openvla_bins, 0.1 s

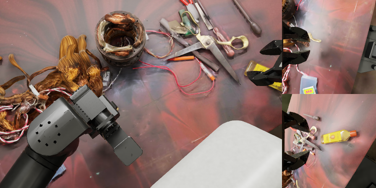R 290 -78 1096, -38 -6 92, -54 82 -17, 61. L -93 79 1087, 1 22 98, -76 63 -14, 25. Camera 1154, 0 -20 -98

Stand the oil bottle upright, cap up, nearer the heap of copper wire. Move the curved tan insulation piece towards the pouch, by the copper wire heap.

140 133 132 128 127 123 171 131 125 130 130 129 139 67
